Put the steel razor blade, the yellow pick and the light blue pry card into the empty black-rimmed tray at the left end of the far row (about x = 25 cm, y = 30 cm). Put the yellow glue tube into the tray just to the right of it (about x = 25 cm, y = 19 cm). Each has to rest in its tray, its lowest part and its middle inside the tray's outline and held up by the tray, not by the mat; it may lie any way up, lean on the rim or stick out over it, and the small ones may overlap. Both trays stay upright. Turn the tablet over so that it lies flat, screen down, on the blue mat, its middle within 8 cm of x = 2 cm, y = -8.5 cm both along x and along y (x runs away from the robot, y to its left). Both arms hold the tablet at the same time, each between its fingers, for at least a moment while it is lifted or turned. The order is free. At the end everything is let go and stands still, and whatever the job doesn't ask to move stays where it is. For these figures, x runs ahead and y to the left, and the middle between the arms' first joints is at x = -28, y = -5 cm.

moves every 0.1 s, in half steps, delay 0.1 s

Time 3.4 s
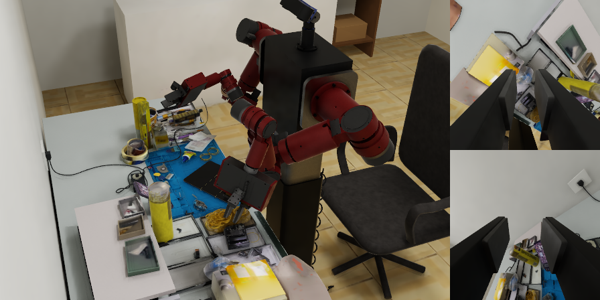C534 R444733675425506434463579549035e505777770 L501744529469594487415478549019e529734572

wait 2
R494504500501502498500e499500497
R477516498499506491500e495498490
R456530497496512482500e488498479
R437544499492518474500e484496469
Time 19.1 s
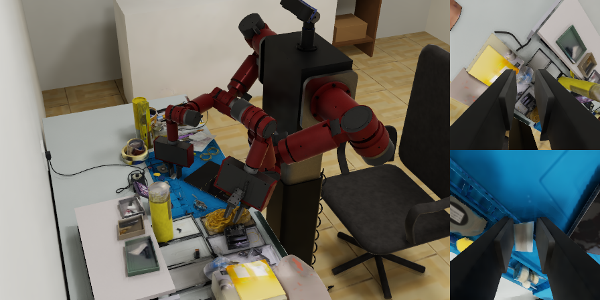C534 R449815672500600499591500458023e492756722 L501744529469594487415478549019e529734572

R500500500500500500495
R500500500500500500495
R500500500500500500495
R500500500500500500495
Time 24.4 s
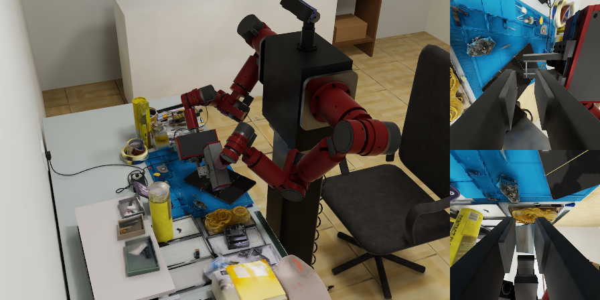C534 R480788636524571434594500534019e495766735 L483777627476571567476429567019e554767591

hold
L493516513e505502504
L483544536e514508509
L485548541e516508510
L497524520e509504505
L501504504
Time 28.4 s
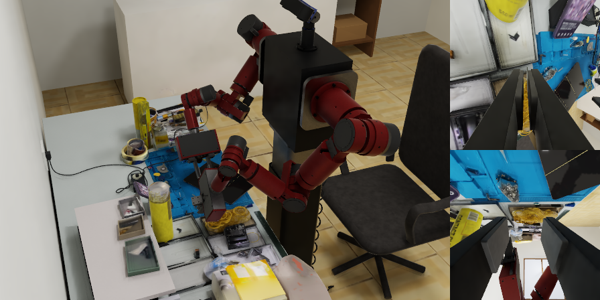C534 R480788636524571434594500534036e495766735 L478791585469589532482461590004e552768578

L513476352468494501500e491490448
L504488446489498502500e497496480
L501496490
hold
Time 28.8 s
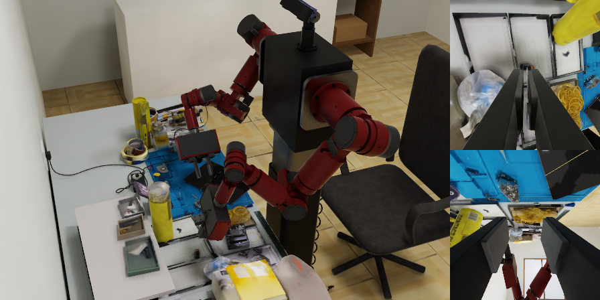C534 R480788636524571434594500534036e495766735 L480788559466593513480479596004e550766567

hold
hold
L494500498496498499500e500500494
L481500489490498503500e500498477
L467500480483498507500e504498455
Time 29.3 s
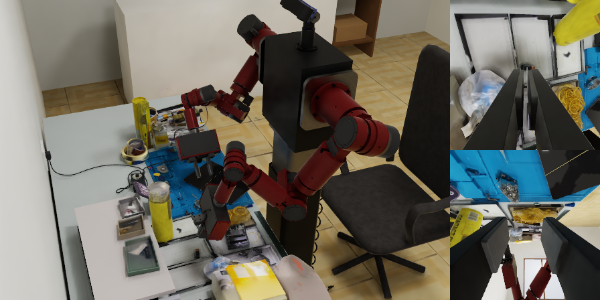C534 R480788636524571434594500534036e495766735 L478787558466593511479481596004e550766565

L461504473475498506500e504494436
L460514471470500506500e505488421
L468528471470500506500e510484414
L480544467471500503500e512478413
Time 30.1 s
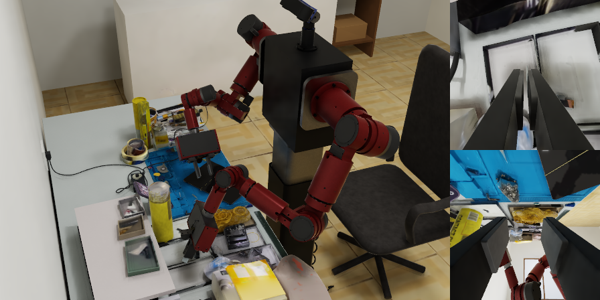C534 R480788636524571434594500534036e495766735 L468802548460589478479515597004e554759536

L515530476492500497500e509488474
L506512489e503494491
hold
hold
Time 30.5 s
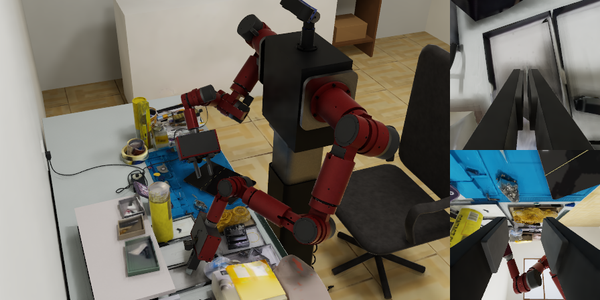C534 R480788636524571434594500534036e495766735 L471808544461588474480520596004e556757530

hold
hold
L500500500500498500514
L500500500500500500514
hold
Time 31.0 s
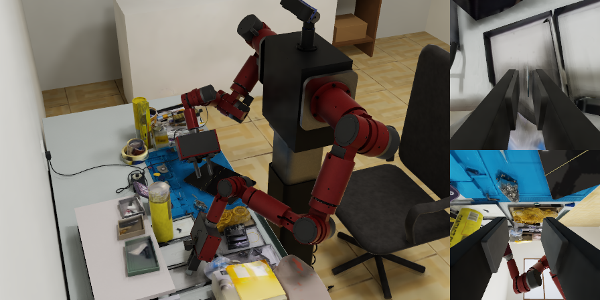C534 R480788636524571434594500534036e495766735 L471808544462588474479520596016e556757531

hold
hold
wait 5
L497492503e498504506
L491474514504500501500e495510520
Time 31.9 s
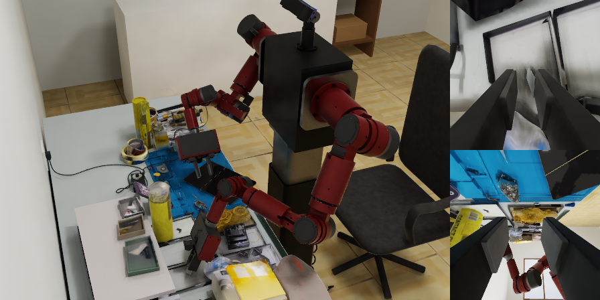C534 R480788636524571434594500534036e495766735 L470807544462588473479520596018e556757532

L484454526511500504500e491518537
L484442533518500504500e487524555
L492438535521498501500e484526569
L504442536525498501500e482526579
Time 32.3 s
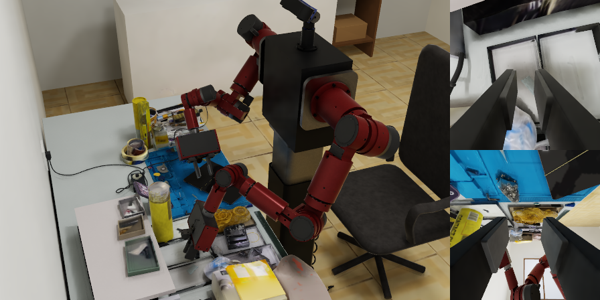C534 R480788636524571434594500534036e495766735 L468797548461590481479511597018e554761540

L518452534528500499500e489524585
L532470530529500496500e488518587
L537484532532500494500e492512582
L539492533530500494500e493506572
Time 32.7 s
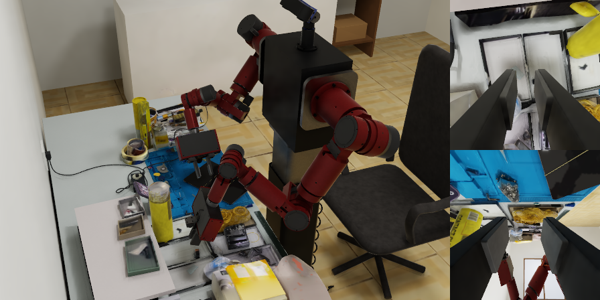C534 R480788636524571434594500534036e495766735 L475788555464593502479490597018e551765558

L533498527521502495500e495502556
L519500518514502497500e497500533
L506500508507500498500e498500512
hold
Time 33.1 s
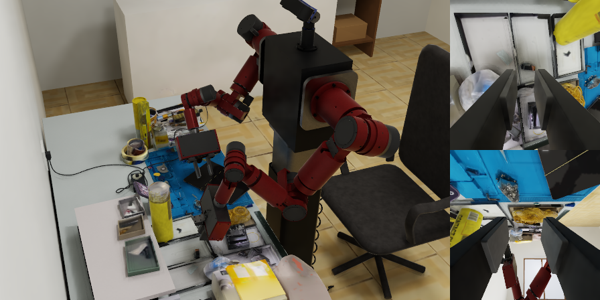C534 R480788636524571434594500534036e495766735 L480788559467593513480480596018e550766567

hold
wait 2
R498502499e500500500
R494504500500498506500e500500500
R486506503500494511500e499498497
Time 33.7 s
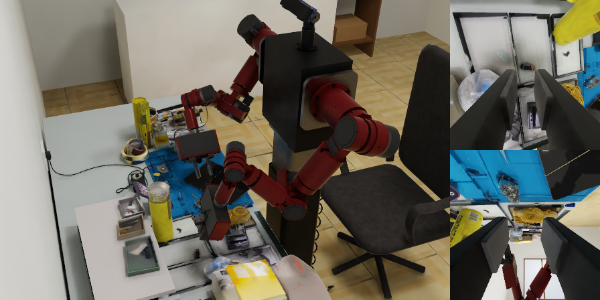C534 R479788636523571434594502535036e495766735 L480788559467593513480480596018e550766567

R481510506502492513500e497496497
R476512506502490518500e497496497
R471514509503486522500e496494494
R467516509502482524500e494494494
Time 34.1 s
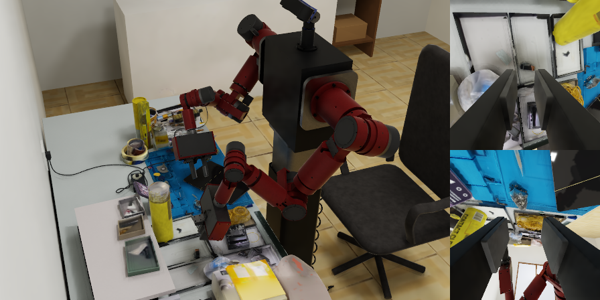C534 R475791638519575436590512542036e494765734 L480788559467593513480480596018e550766567

R462518512503480527500e494492492
R459518515507480528500e494492492
R458518517508476531500e493490491
R455518518508474532500e493490491
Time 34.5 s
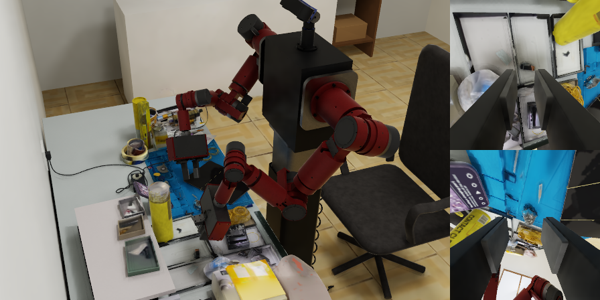C534 R466795641513581442578528556036e493764733 L480788559467593513480480596018e550766567

R454520522508472531500e493490491
R455520524511468529500e493490491
R453518526513468530500e491488488
R454516528514468531500e493488491
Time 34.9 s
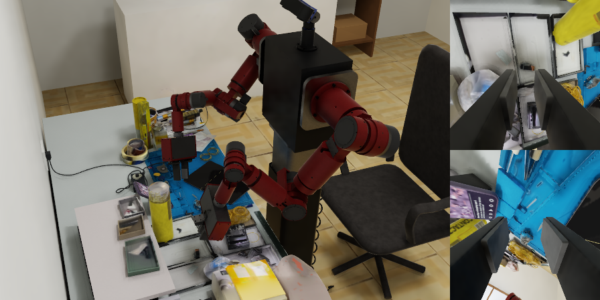C534 R455800647503588452549540577036e491761731 L480788559467593513480480596018e550766567

R455516531515466529500e493490491
R457514531516464527500e493488491
R459512532518464526500e493488491
R461512533519464524500e493488491
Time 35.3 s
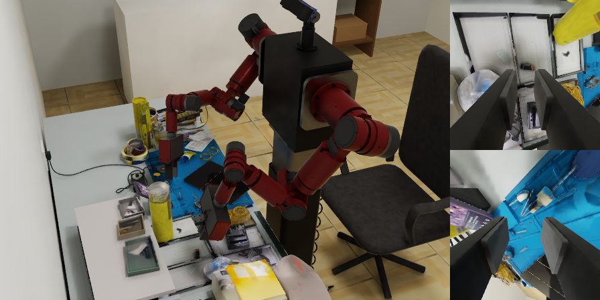C534 R446803653496592462521538590036e490759729 L480788559467593513480479596018e550766567

R463510531518464521500e494490492
R465508532519466519500e494490492
R470506532517466517500e494490492
R472506530518466515500e494490492
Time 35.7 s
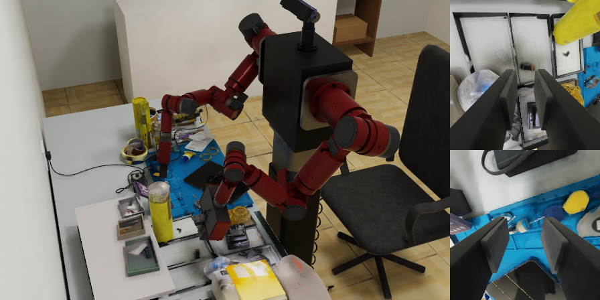C534 R438805661490596474488525596036e488757727 L480788559467593513480479596018e550766567

R475506529517470512500e494490492
R477504528516472510500e494490494
R480502525516474508500e494490494
R482500521514478507500e496490492
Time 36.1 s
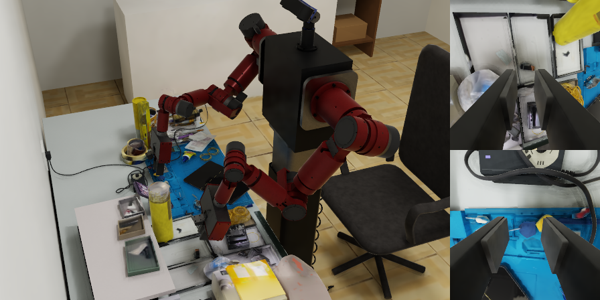C534 R432806668485598485462508592036e487755726 L480788559467593513480479596018e550766567

R486500516511482506500e498494495
R491500514509486503500e499496497
R492500510506490502500e499496497
R496500505502494501500e500500500
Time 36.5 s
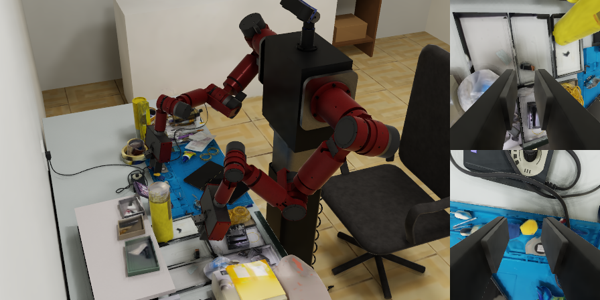C534 R430806671484598490452501588036e487754725 L480788559467593513480479596018e550766567

Re500500500
hold
hold
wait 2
R500500500500500500464
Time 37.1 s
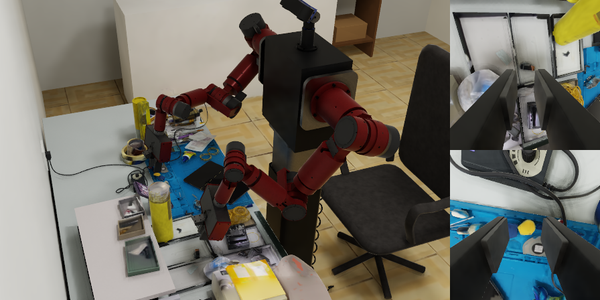C534 R430806672484598490451500587036e487754725 L480788559467593513480479596018e550766567

R500500500500500500464
R500500500500500500482
hold
hold
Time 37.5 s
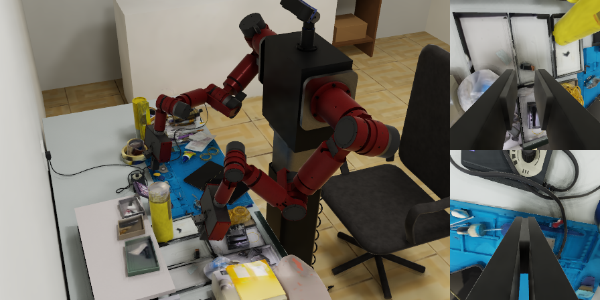C534 R430806672484598490451500587000e487754725 L480788559467593513480479596018e550766567

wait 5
R497514501500510500500e503500499
R494540504500530500500e507504498
R496544505502532501500e507504498
R501520504502512501500e503502499
R501504503
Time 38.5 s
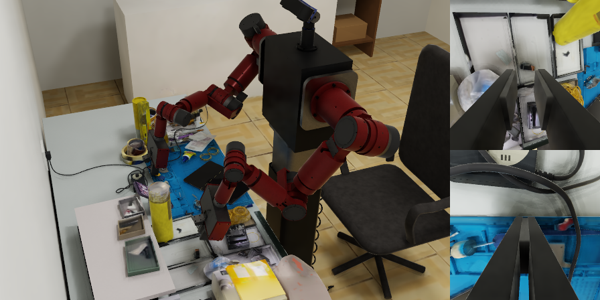C534 R429812672482598494466500594000e488754724 L480788559467593513480479596018e550766567

hold
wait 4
R500502500
R500504500
hold
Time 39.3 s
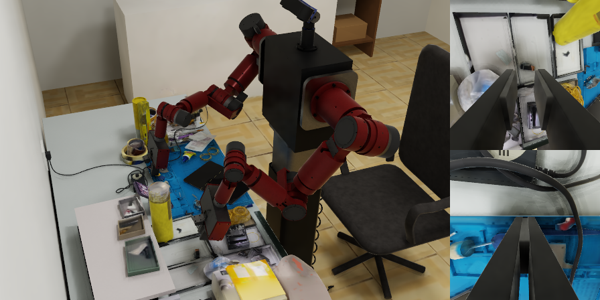C534 R429813672482598493466500594000e488755725 L480788559467593513480479596018e550766567

R500502500
R500502500
R500504500
hold
R500500500
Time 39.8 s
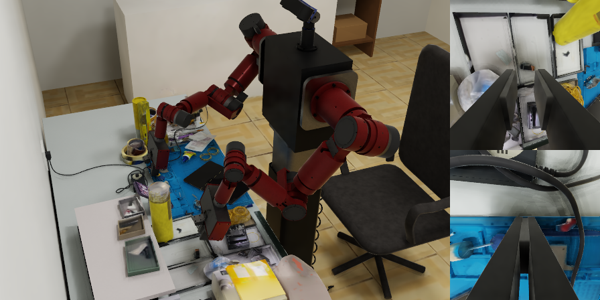C534 R429813672482598493466500594000e488755725 L480788559467593513480479596018e550766567

hold
R500498500
R500496500
hold
R499500497
R501502498
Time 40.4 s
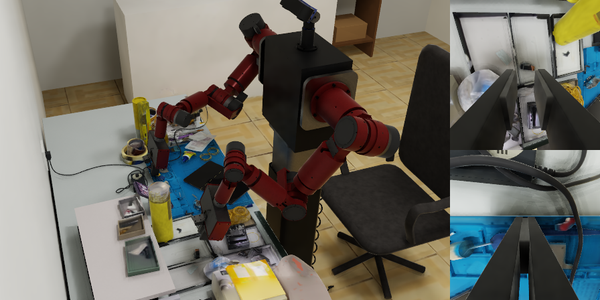C534 R429813672482598494466500594000e488755725 L480788559467593513480479596018e550766567

R494504498
R489504496
R489502496
R487500495
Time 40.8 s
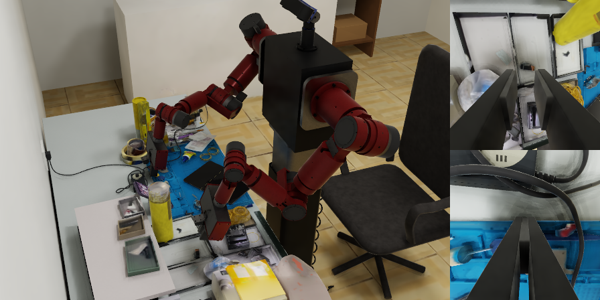C534 R427814672482598494466500594000e487753724 L480788559467593513480479596018e550766567

R487500495
R487500495
R492500497
hold
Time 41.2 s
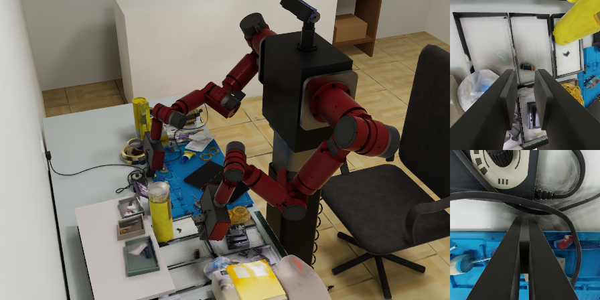C534 R424814671482598494466500594000e486750722 L480788559467593513480479596018e550766567

R500488500
R500474500
R499464497500500500536
R499460497500500500536
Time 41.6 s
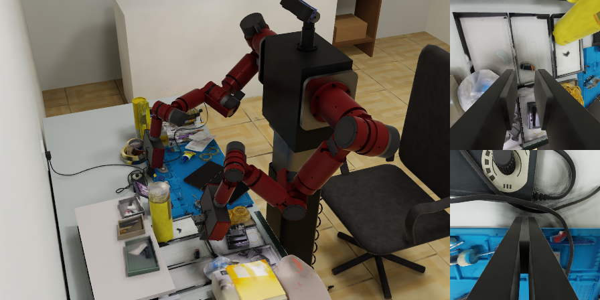C534 R425809671482598494466499594015e485750722 L480788559467593513480479596018e550766567

R498476499499500502521
R498494499
hold
hold
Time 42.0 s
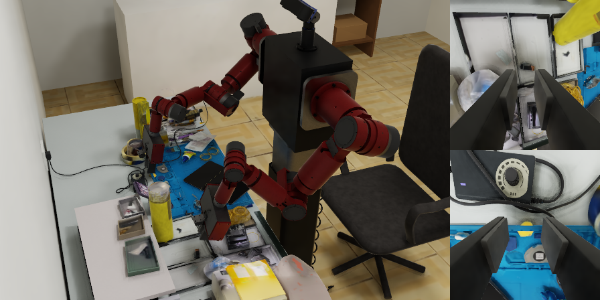C534 R425806671482598494466500594036e485750722 L480788559467593513480479596018e550766567

hold
R508502501e509508499
R525502507e527526497
R529502508499500497500e529528496
R516504502e516514497
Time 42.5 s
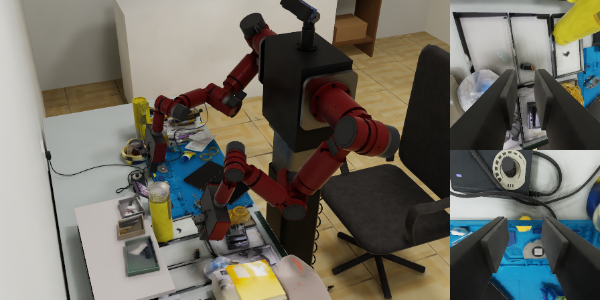C534 R427806672481598494466499594036e487752722 L480788559467593513480479596018e550766567

R505502498
hold
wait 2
R499506497e499496497
R492518493501494496500e490484492
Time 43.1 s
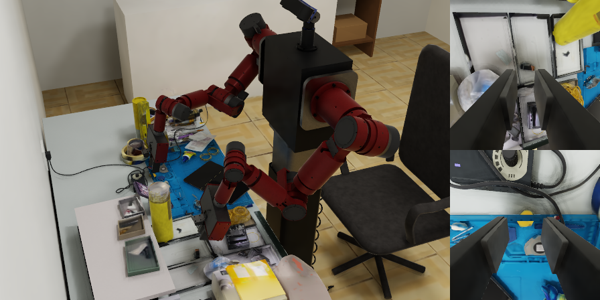C534 R428806672482598494466500594036e488753721 L480788559467593513480479596018e550766567

R486528493505490493500e481470487
R483530494505490493500e480464484
R486528497503492492500e484466486
R491518501502496494500e489476490
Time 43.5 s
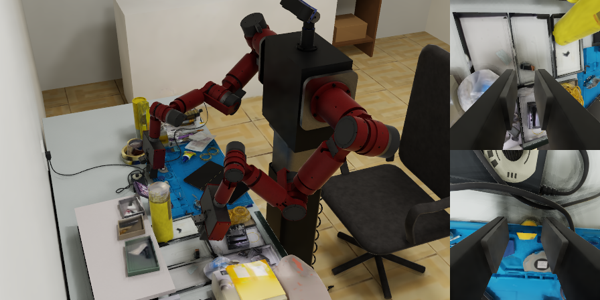C534 R426813671487599495460500591036e486748719 L480788559467593513480479596018e550766567

R497504501e497492497
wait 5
R500502500
R500502500500500500495
R500500500500500500495
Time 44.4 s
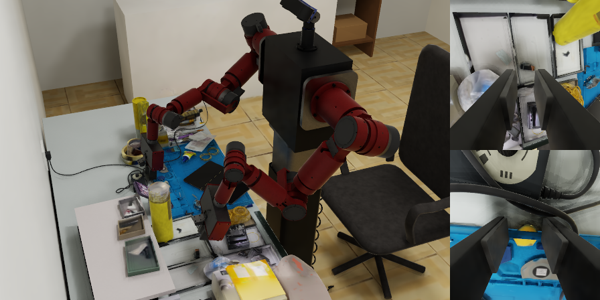C534 R425814671489599495459500591033e484745718 L480788559467593513480479596018e550766567

R500500500500500500495
R500502500500500500495
R500502500500500500495
R500500500500500500495
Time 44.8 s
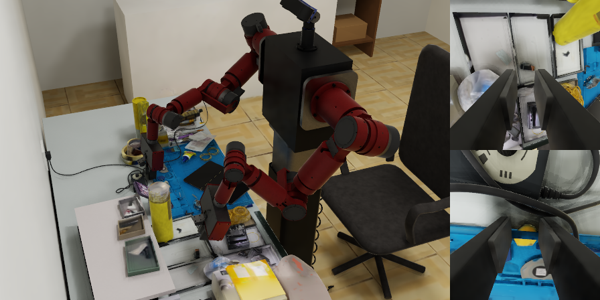C534 R425814671489599495458500591029e484745718 L480788559467593513480479596018e550766567

R500500500500500500495
R500498500500500500495
R500500500500500500509
hold
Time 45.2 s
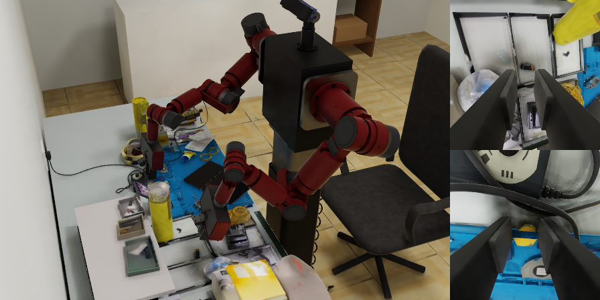C534 R425814671489599495459500591028e484745718 L480788559467593513480479596018e550766567

hold
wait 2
R500496500500500500506
R500492500
R500474500
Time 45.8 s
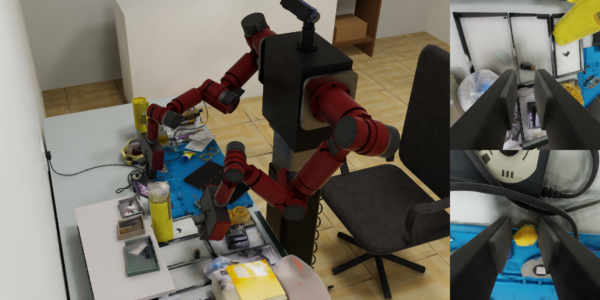C534 R425814671489599495458500591028e484745718 L480788559467593513480479596018e550766567

R500456500
R496462499
R496474499
R498486499
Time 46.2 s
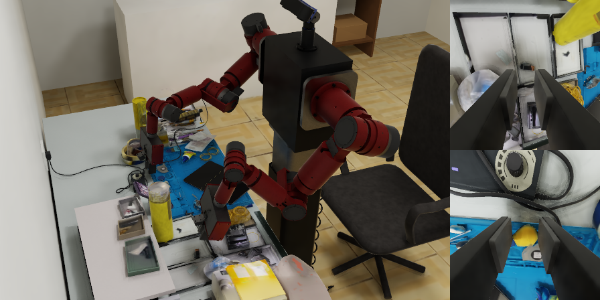C534 R425807671489599495458500591028e483744718 L480788559467593513480479596018e550766567

Re495500509
Re495502509
R499500504
hold
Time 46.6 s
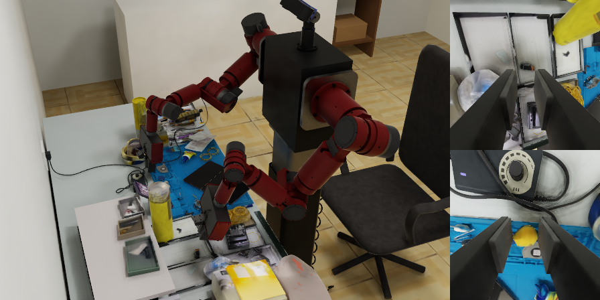C534 R425805671489599495458500591028e483744719 L480788559467593513480479596018e550766567

hold
hold
hold
hold
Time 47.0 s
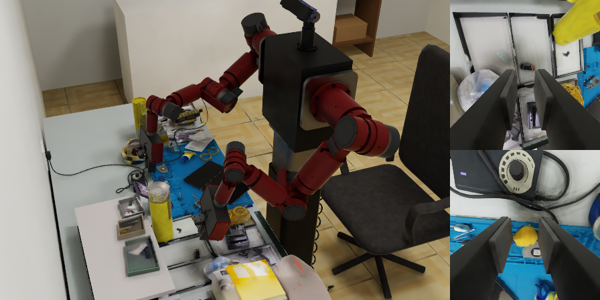C534 R425805671489599495458500591028e483744719 L480788559467593513480479596018e550766567

Re499502502
R501500498498502499500e501504503
R502502494496508499500e501506503
R505502491494512498500e503506503
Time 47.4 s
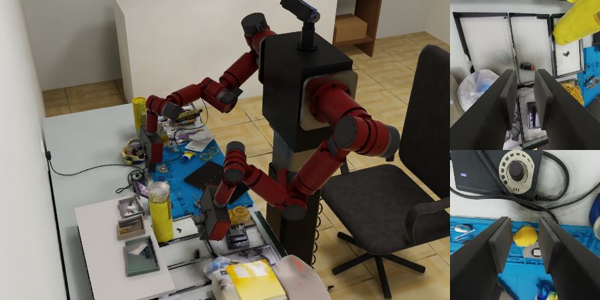C534 R425805671489599494460501592028e483744719 L480788559467593513480479596018e550766567

R508500490494514498500e503508503
R511500487492518497500e502510505
R510500484491522497500e504512506
R512502483489524496500e504512506
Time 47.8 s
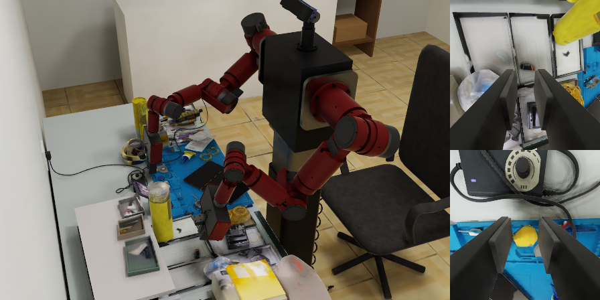C534 R427805668490599491472506596028e483745720 L480788559467593513480479596018e550766567

R515502482489526494500e504512506
R516502480489530494500e504510506
R519498477487532493500e506514506
R520500480486532491500e506514506
